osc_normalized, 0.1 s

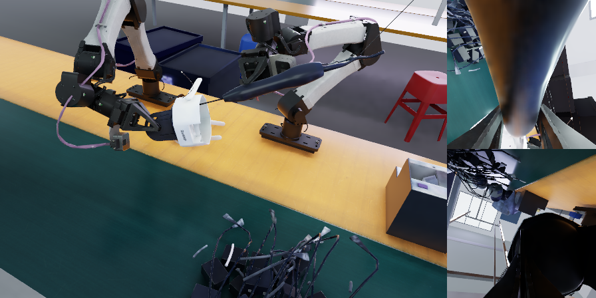R 377 20 183, -16 95 -28, -89 -26 -37, 3. L 262 208 288, 97 15 -20, 24 -27 93, 34. Camera 881 421 580, -75 -32 -58, -44 90 7

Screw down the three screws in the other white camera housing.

[-0.002, 0.003, 0.001, -0.002, -0.001, -0.005, 1.00, -0.021, 0.070, 0.010, 0.032, 0.015, 0.014, 1.00]
